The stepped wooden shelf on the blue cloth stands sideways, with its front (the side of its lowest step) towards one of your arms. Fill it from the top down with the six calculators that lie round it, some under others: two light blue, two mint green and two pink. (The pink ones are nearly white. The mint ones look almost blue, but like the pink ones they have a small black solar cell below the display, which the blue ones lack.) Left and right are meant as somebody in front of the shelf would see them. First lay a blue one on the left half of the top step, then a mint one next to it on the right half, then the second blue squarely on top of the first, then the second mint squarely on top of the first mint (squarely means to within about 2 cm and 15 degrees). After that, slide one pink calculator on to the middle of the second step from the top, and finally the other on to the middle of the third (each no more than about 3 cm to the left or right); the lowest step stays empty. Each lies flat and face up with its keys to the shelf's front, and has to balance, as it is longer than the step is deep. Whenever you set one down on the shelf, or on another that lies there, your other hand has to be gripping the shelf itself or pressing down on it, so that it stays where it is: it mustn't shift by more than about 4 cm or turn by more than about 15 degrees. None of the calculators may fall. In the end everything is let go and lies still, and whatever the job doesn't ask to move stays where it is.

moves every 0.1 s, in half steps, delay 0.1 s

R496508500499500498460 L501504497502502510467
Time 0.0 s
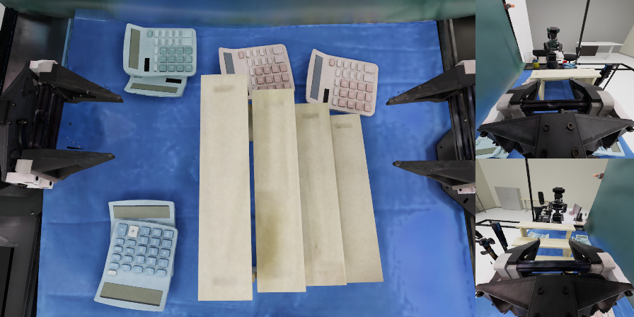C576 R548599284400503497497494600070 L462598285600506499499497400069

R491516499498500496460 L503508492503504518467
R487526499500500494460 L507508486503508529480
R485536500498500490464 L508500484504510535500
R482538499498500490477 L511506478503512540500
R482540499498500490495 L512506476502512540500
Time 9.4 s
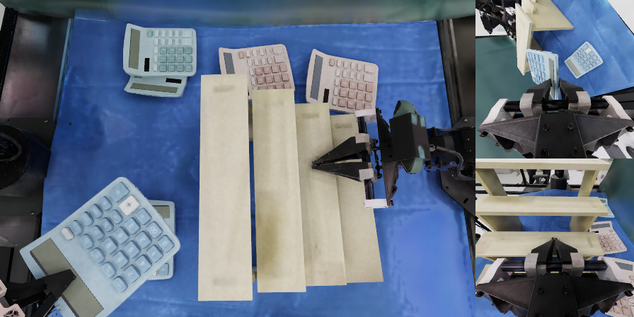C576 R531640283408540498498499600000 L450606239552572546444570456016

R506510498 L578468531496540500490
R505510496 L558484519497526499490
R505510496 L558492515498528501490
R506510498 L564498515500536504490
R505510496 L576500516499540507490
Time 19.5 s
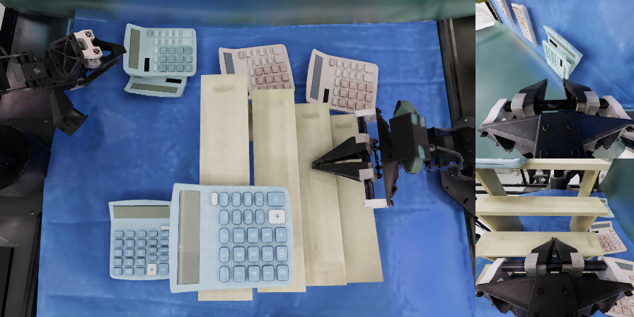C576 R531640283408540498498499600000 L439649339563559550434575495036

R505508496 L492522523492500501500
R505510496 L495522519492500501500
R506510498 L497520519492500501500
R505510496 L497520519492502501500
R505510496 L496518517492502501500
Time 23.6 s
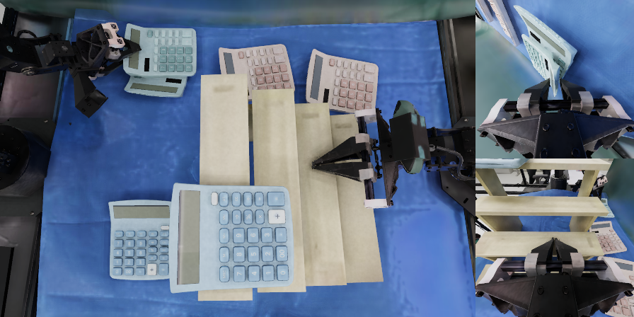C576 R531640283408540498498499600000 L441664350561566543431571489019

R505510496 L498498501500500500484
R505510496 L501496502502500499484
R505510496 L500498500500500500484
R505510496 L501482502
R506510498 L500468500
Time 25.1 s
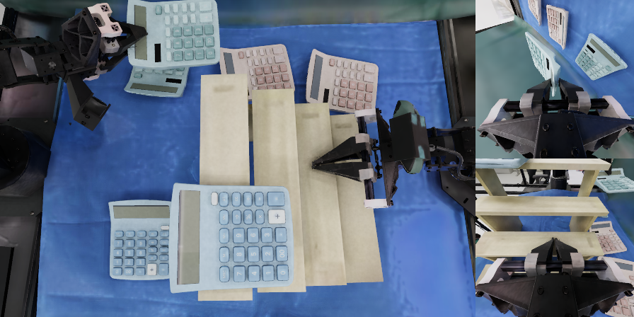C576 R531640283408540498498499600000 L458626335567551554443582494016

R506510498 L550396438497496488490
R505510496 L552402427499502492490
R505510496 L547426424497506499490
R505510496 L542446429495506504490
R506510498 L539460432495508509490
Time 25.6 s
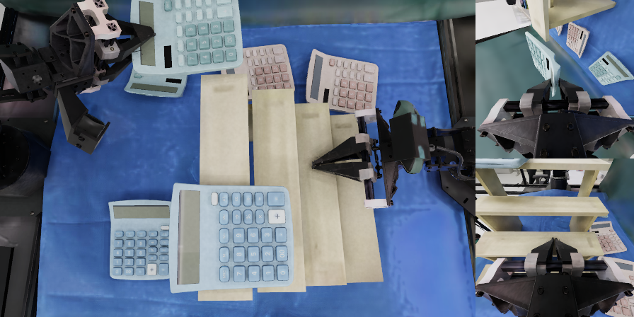C576 R531640283408540498498499600000 L468607320570549553447584493016

R506510498 L528474458498504505490
R505510496 L530482453499506509490
R506510498 L536484446500506511490
R505510496 L544482428499508513490
R505510496 L533486450499506509490
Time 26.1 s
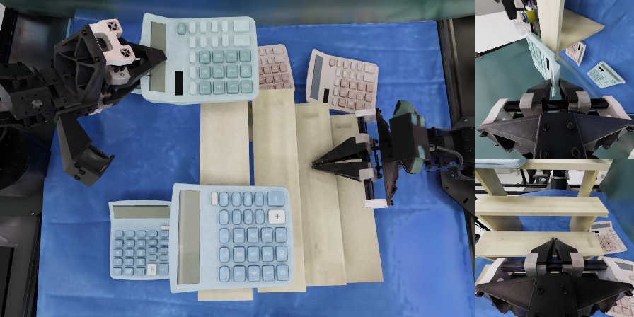C576 R531640283408540498498499600000 L474602307568555548440580493016

R505510496 L528490452501502508490
R507510497 L530492451504500509490
R505510496 L531490444504504509490
R506510498 L529490449503504507490
R505510496 L521490467
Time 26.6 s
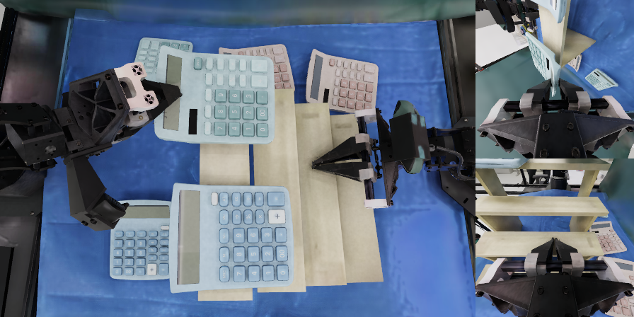C576 R531640283408540498498499600000 L479602296566560546434575496016

R505510496 L518494475503500503490
R506510498 L516494476
R506510498 L516498476
R505510496 L514496481504500500490
R505510496 L515494483
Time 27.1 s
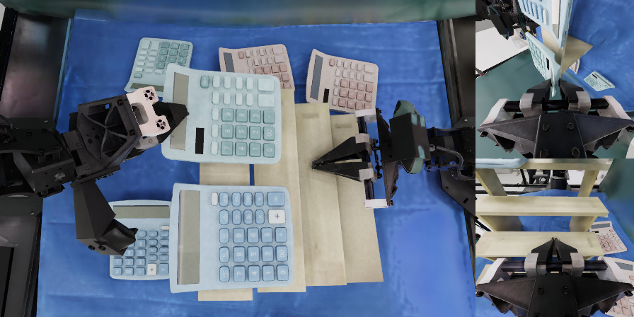C576 R531640283408540498498499600000 L481602289564562546432573497016

R505510496 L515494485
R507510495 L515494483504500500490
R505510496 L513494488
R506510498 L510492492
R507510495 L510490498
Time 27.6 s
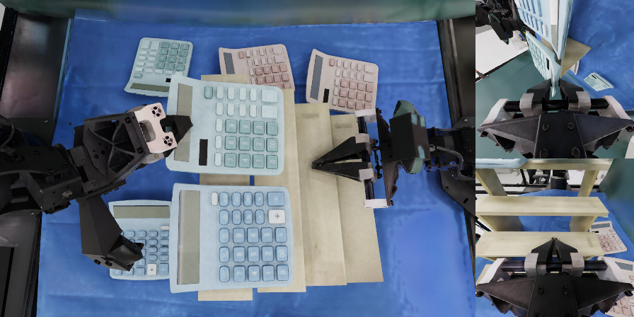C576 R531640283408540498498499600000 L482603286563562547430572498016

R507510495 L508492499
R505510496 L508492499
R507510495 L508492499
R505510496 L506494500
R506510498 L504494498
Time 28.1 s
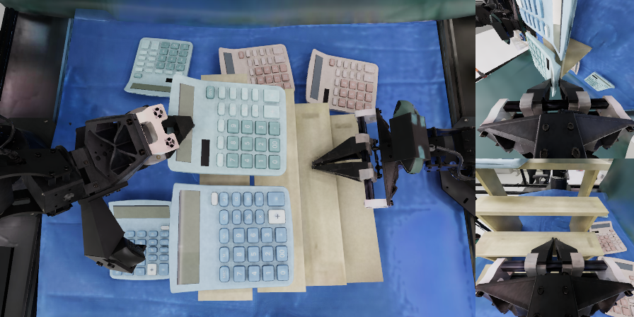C576 R531640283408540498498499600000 L483602286563562547431572498016

R506510498
R505510496
R505510496
R506510498
R506510498 L501510502498498496490
R507510495 L499518503496496495490
R505508496 L498526501496498495490
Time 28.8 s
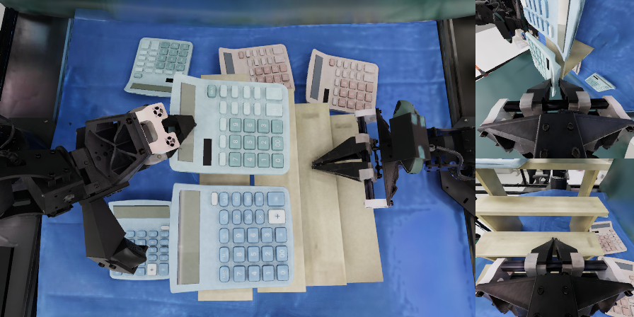C576 R531640283408540498498499600000 L484602286564560547433574497016

R506508498 L494530502498498496490
R507510495 L494532502
R505510496 L494530502499498498490
R507510495 L494528500
R506510498 L492526501500500500490
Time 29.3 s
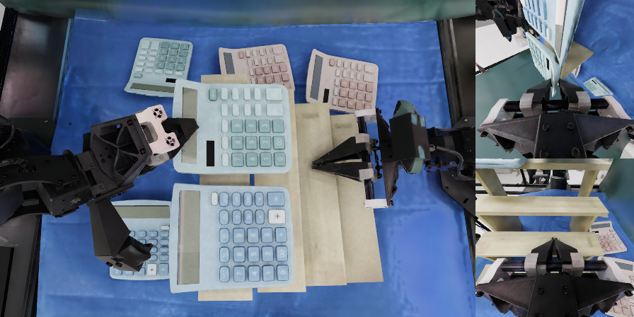C576 R531640283408540498498499600000 L484605286566558547437577493016

R505510496 L494522500
R505510496 L494516500
R506510498 L494514502
R506510498 L494512502
R505510496 L494514502
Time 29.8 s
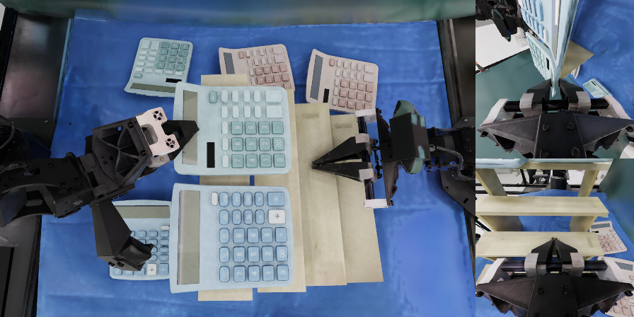C576 R531640283408540498498499600000 L484607286566558547437578493016

R505510496 L496508502
R505510496 L496506502
R507512497 L498504501
R505508496
R506510498
R505508496
R505510496
R505510496 L498500501500500500521
R506508498 L497500499500500500521
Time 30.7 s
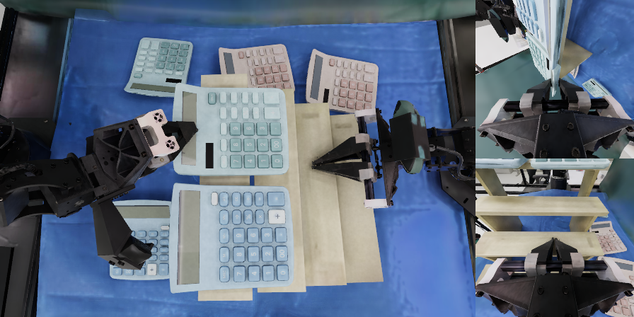C576 R531640283408540498498499600000 L483608286566558547437577493017

R505510496 L497498499500500500517
R505510496 L497496499
R505510496
R505510496
R506510498 L481478486
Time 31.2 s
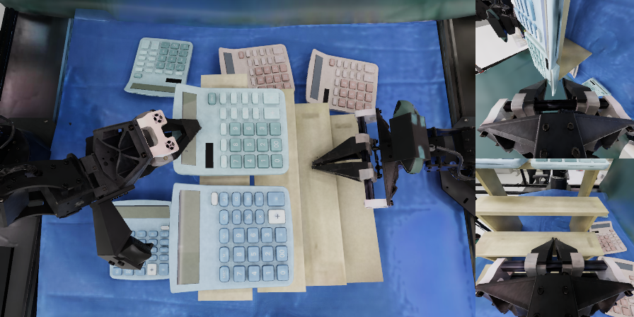C576 R531640283408540498498499600000 L483608286565559548436577494036

R506510498 L465460473
R505510496 L449462471486492502500
R505508496 L446470479474484504500
R505510496 L449488491466478507500
R505510496 L455502495461474510500
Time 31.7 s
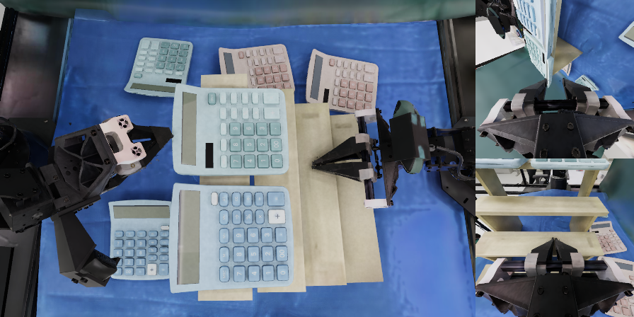C576 R531640283408540498498499600000 L474605282560565546434573484036

R505510496 L459514495459474510500
R505510496 L462520496459474510500
R505510496 L465526495461474512500
R506510498 L467532494460474514500
R506510498 L470546495461474516500
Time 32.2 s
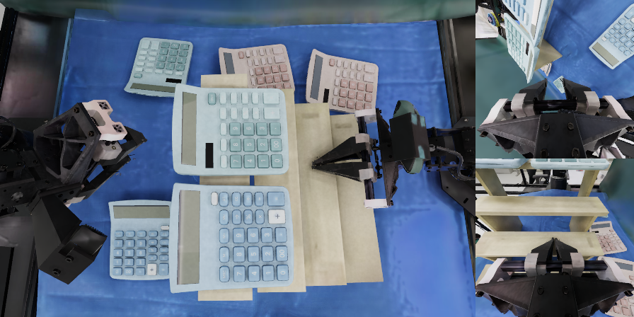C576 R531640283408540498498499600000 L464610280546582535433557452036

R505510496 L468552496461474516500
R505508496 L468564496464474517500
R506510498 L470568495464472517500
R505508496 L467570494462472518500
R505510496 L467572494461472516500
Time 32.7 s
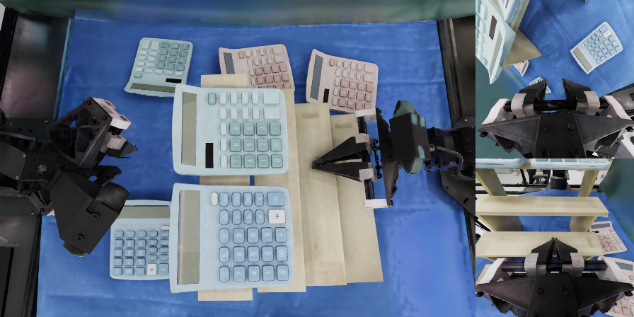C576 R531640283408540498498499600000 L457622279529594518439532427036

R506508498 L466570492461472516500
R507510495 L468566490463474515500
R506510498 L469562489463474515500
R505510496 L471562486463474515500
R505510496 L477560486462472518500
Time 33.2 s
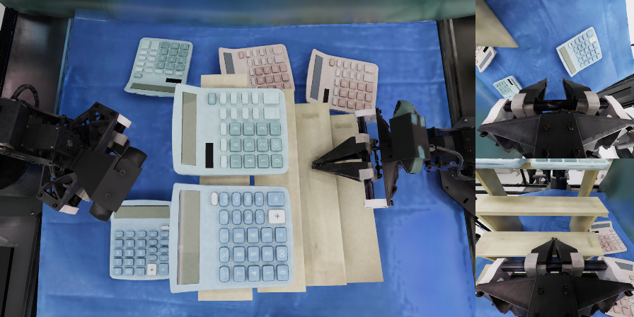C576 R531640283408540498498499600000 L450637278516599495454503411036

R505510496 L482560483463472520500
R506510498 L491556484463472520500
R505510496 L498552484463472520500
R505510496 L503550486462472522500
R505510496 L507546486463474522500
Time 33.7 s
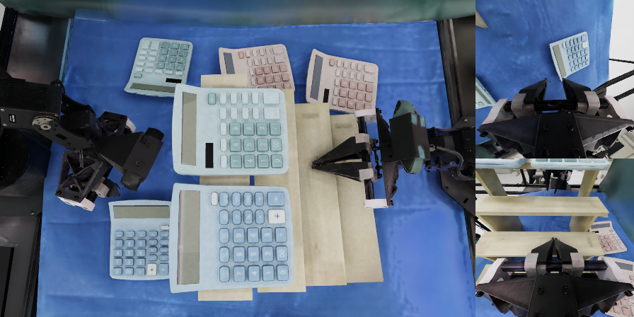C576 R531640283408540498498499600000 L447647275508596474472477407036

R505508496 L506532489474482515500
R505508496 L509524490479486511500
R506510498 L510524492479486511500
R505510496 L510524494480486510500
R505508496 L510518494482488509500
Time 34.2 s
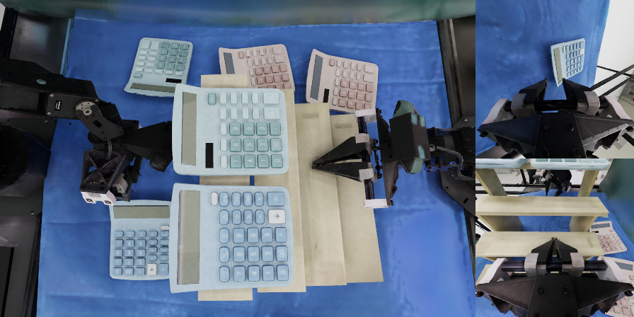C576 R531640283408540498498499600000 L449655273501590455489456411036

R505510496 L508512494487492505500
R506508498 L511510495487492505500
R505510496 L514510497487490505500
R505510496 L514510497485490506500
R505510496 L514508497486492503500
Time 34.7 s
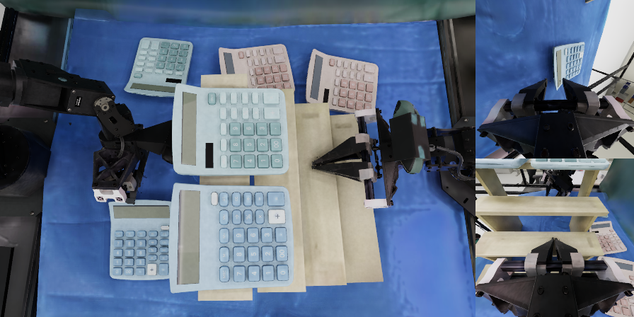C576 R531640283408540498498499600000 L449658272499585448498448415036

R505510496 L512502497492494501500
R505510496 L513498499495496498500
R505510496 L511498500
R506510498 L509498501
R505510496 L510498502
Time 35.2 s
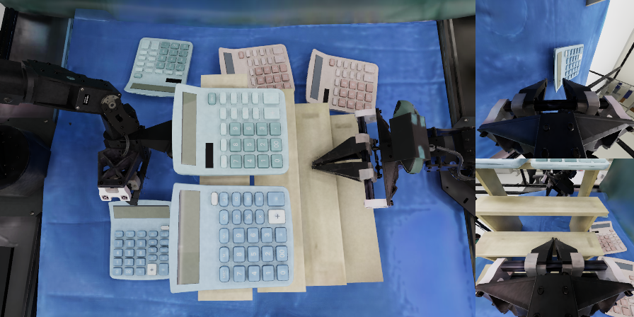C576 R531640283408540498498499600000 L450659271499583445501445417036

R505510496 L510498502
R505508496 L507498501
R505510496 L504498500
R505508496
R505510496
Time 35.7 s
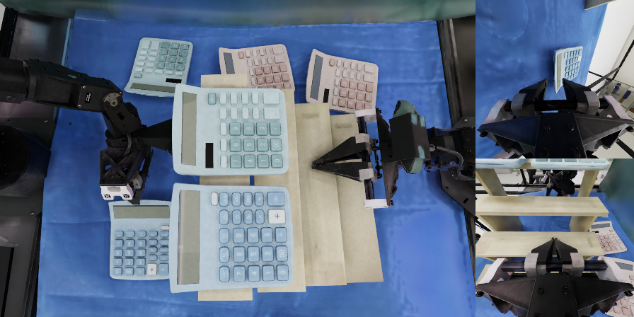C576 R531640283408540498498499600000 L451659272500583444501444417036

R505508496
R506510498
R506510498 L499512487
R505508496 L500522478
R507510495 L497528471
R505508496 L488526470
R506508498 L487524475
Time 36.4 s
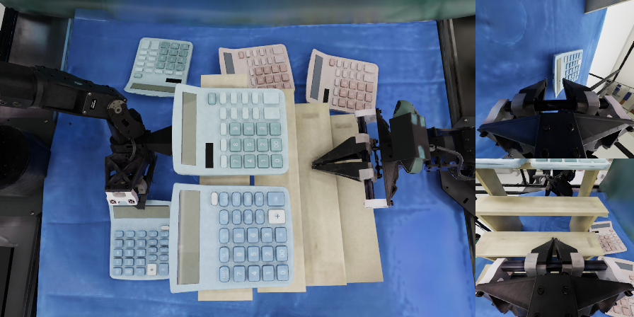C576 R531640283408540498498499600000 L453662269502583444501444417036

R506510498 L487520479
R505508496 L486520482
R505508496 L486518482
R505508496 L484518483497502503500
R505510496 L484516483
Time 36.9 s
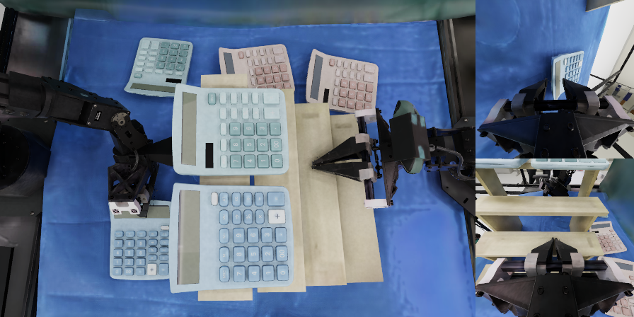C576 R531640283408540498498499600000 L453665266502583444501444417036

R505510496 L484514487
R505508496 L484510492
R505508496 L484506493
R505508496 L484506493
R505508496 L484506493
R505510496 L484506493
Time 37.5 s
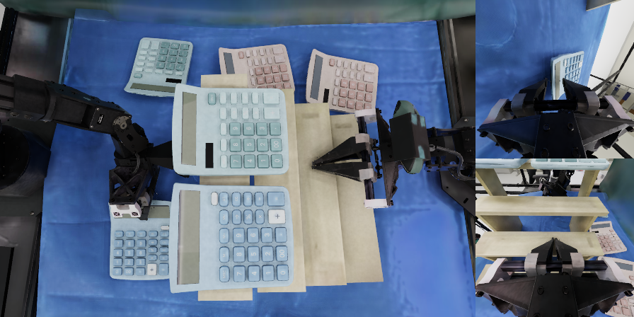C576 R531640283408540498498499600000 L453666265502582443501443418036

R507510495 L490504496
R505510496 L492502497
R505508496 L496502500
R505510496
R505510496
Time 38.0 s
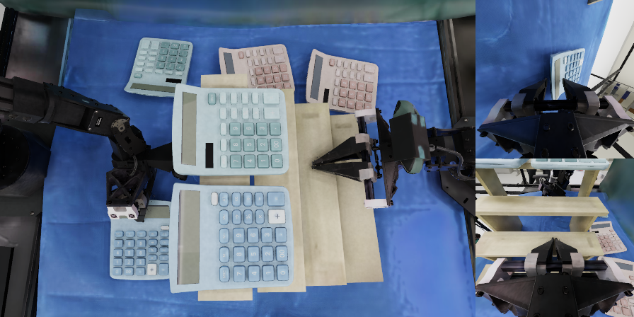C576 R531640283408540498498499600000 L451667264500582443501443418036

R507510497
R505510496 L500498500502500499464
R505510496 L500500500502500499464
R507510497 L500500500500498500478
R505510496 L501500502500498500483
R505510496 L501500502502500499483
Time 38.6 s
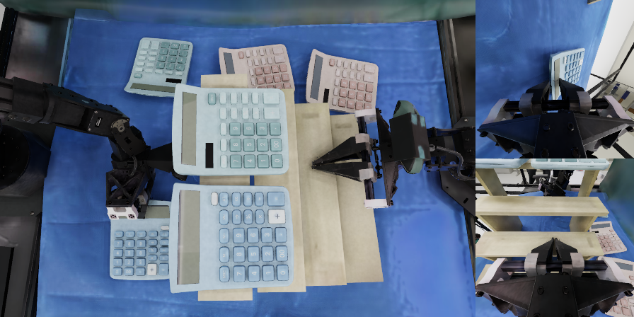C576 R531640283408540498498499600000 L451667264500582443501443418018

R505510496 L501500502502500499483
R507510495 L502472499500498500490
R505510496 L501444497
R506510498 L489408483499486498490
R505510496 L485382469498476496490
R505508496 L476376458496470495490
R505510496 L468380455494468496490
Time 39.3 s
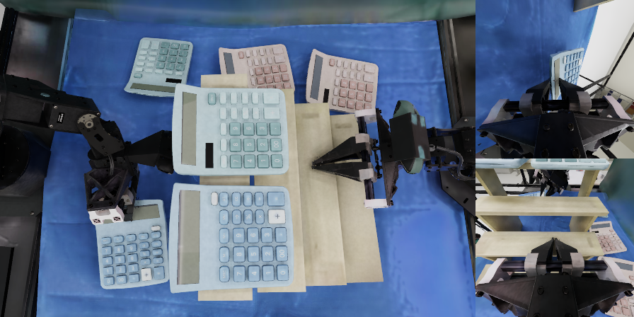C576 R531640283408540498498499600000 L448651261506582444513443419017

R505510496 L473380455491468495490
R505510496 L480376456489470494490
R505510496 L492368460488474492490
R505510496 L505358465489476489490
R505510496 L516354470489476489490
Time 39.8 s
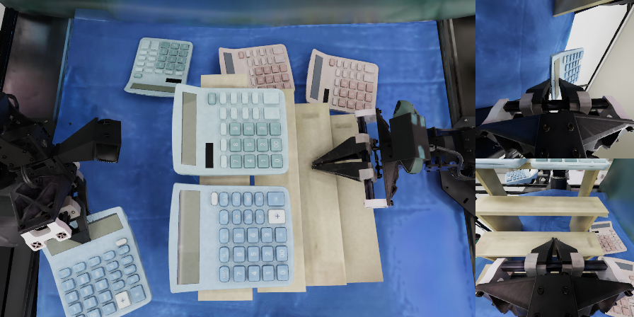C576 R531640283408540498498499600000 L442626252521579443533439428017

R505510496 L519352473491474489490
R507510495 L531358481492470492490
R505508496 L540362488495466493490
R505510496 L555390497498460496490
R505508496 L567416500502460499490
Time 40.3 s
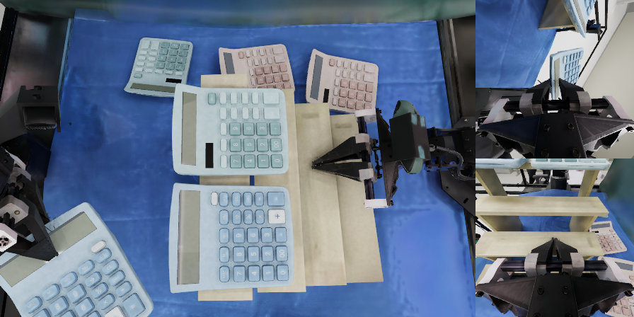C576 R531640283408540498498499600000 L447599248537576447550435442017

R505510496 L578444505505458502490
R505510496 L586456508508458503490
R506510498 L586468508509458505490
R507510495 L586476508509460505490
R505508496 L581480508509460505490
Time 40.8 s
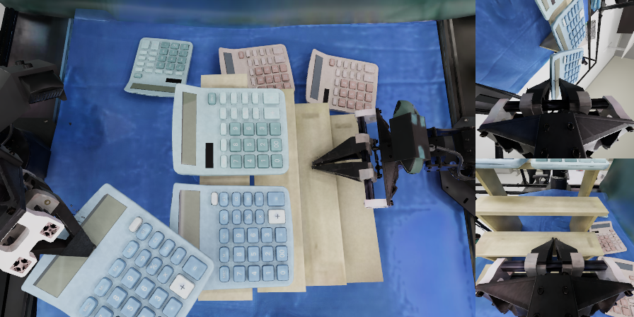C576 R531640283408540498498499600000 L462591250547581465571442460017

R505508496 L577482507509458507490
R505510496 L572484507509458507490
R505510496 L565482506508462503490
R506510498 L547484504506474500490
R505508496 L541484505506478500490
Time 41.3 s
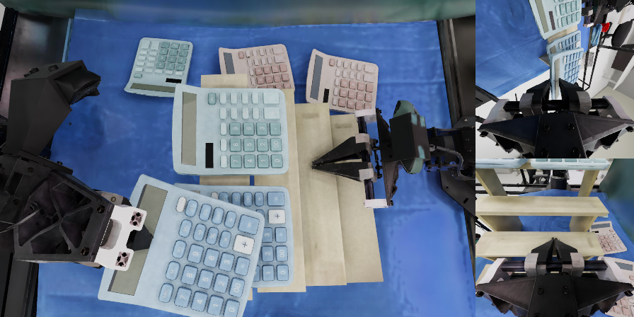C576 R531640283408540498498499600000 L476592251547587485585451482017

R505510496 L538484502504478498490
R505510496 L536484503504478498490
R505508496 L531482502503482497490
R505510496 L522482502503490497490
R506508498 L520484501503490497490
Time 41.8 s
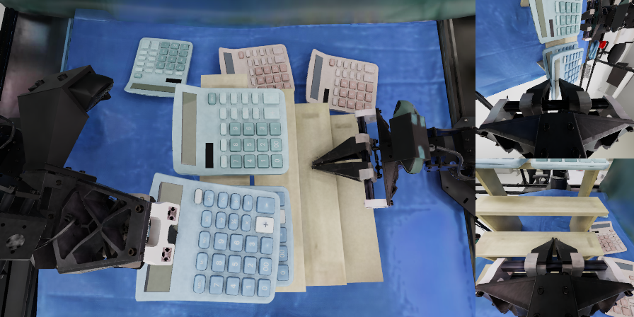C576 R531640283408540498498499600000 L481593252546589495589454494017

R505510496 L522486502502488495490
R505508496 L524490501502486495490
R506508498 L522488502502488495490
R506510498 L518486501502492495490
R505508496 L513482501500496496490
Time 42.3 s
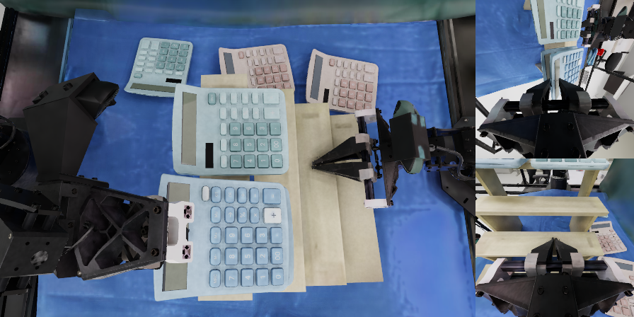C576 R531640283408540498498499600000 L484594252545589501589455501017

R505510496 L511480500
R507510497 L510480502
R505510496 L509482501
R506510498 L509482501
R505508496 L507484501
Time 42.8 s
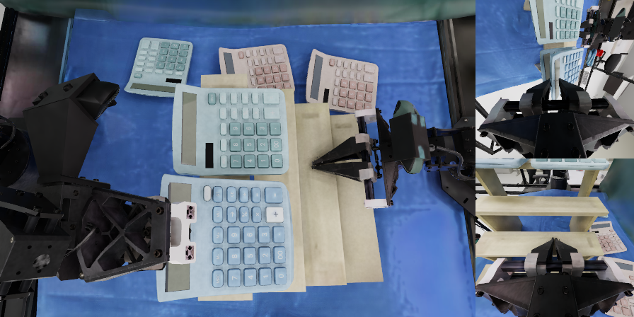C576 R531640283408540498498499600000 L485593252546589501589454502017

R505510496 L505492502
R505508496 L503498501
R507512497
R505508496
R505508496
R505510496 L500510500
R505508496 L500518500
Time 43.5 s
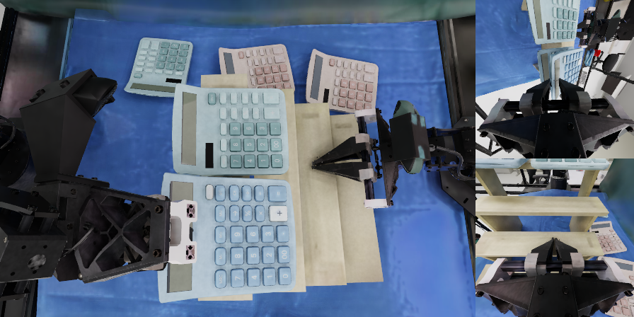C576 R531640283408540498498499600000 L485592252547588501588453502017

R505510496 L498528501
R506510498 L494530502
R505508496 L494526502502500504490
R507512497 L493524503
R505508496 L493526505
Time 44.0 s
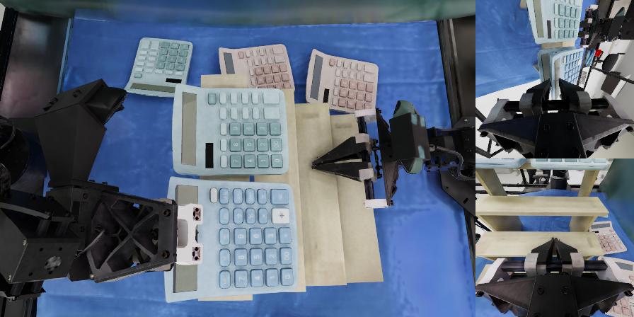C576 R531640283408540498498499600000 L486595252547588501588453502017

R505510496 L495524504500500504490
R505510496 L494516502
R505508496 L495512504
R507510495 L496512506
R505510496 L494512507
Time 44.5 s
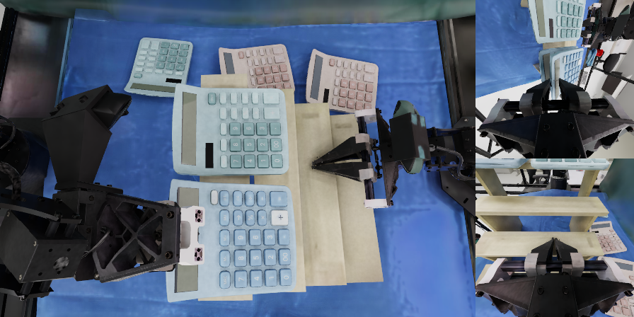C576 R531640283408540498498499600000 L486597252547588501588453502017

R505508496 L496512506
R505510496 L496506506
R505508496 L497502503
R505508496
R505510496
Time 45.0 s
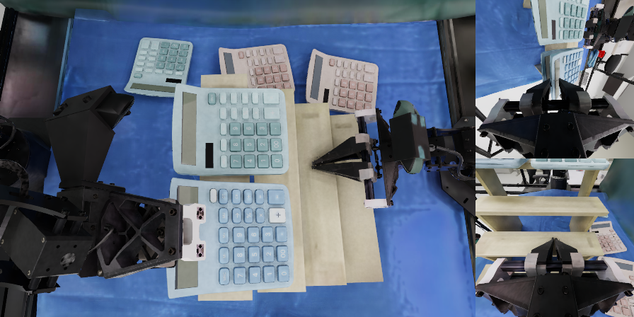C576 R531640283408540498498499600000 L486599252545589501589455503017

R505508496
R506510498 L498500501500502500514
R505510496 L496496502500500500509
R505510496 L498496501500500500506
R506510498
R505510496
R507510497
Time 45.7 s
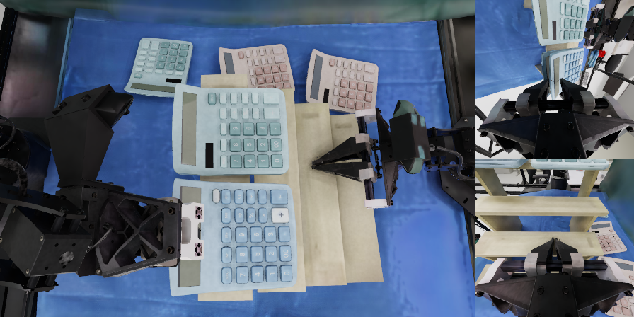C576 R531640283408540498498499600000 L485599252545589501589455503025

R505510496 L489474500
R505510496 L476448499
R506508498 L456450509507512501511
R505510496 L441462520515522505511
R505508496 L439494531524528510506
R505508496 L440524538526530515500
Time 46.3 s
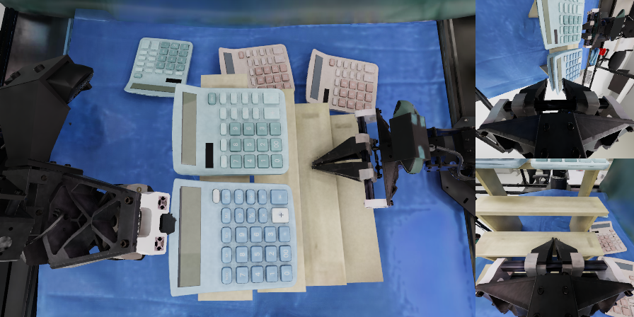C576 R531640283408540498498499600000 L477591256543590503590457493035

R506510498 L446544542527532519500
R505510496 L448550543527532519500
R505510496 L454556547527530519500
R505510496 L460562549527528519500
R505508496 L464564549527528519500
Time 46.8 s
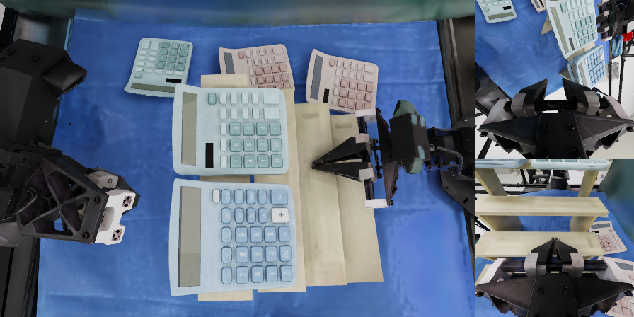C576 R531640283408540498498499600000 L465599265534593511588473462036

R506508498 L469568550527526519500
R505510496 L480548536519516514500
R506510498 L484550535519516514500
R505510496 L481558543522522517500
R505510496 L486548534516518513500
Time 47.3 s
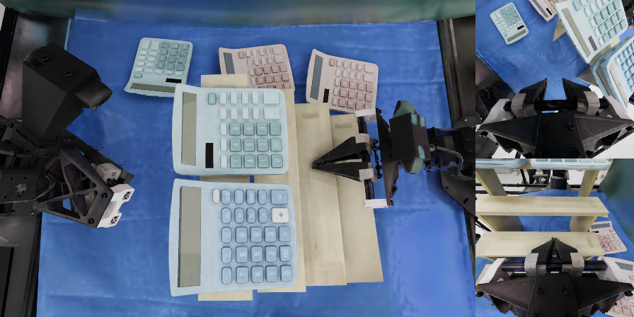C576 R531640283408540498498499600000 L459610274526594521582490443036

R506508498 L486550538518516512500
R505508496 L482558544521522515500
R505508496 L485548537519516514500
R505510496 L484550539519518514500
R505508496 L478556546522524517500
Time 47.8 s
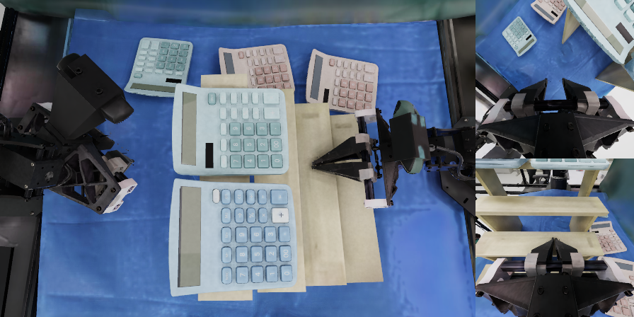C576 R531640283408540498498499600000 L456620282521593530572506431036

R505508496 L482546535516518513500
R506510498 L482546540517518515500
R505510496 L480554545520524518500
R506510498 L485544537517516515500
R505510496 L486544538517518515500
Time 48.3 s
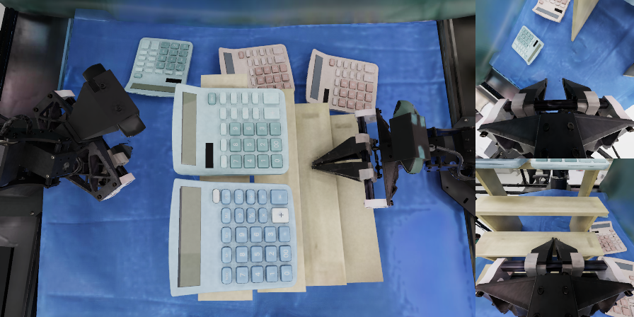C576 R531640283408540498498499600000 L452629290518591538559521422036

R506510498 L483554548521524519500
R505508496 L483564559524528522500
R505510496 L486566560525528524500
R506510498 L493566561525528529500
R505510496 L498566564525528529500
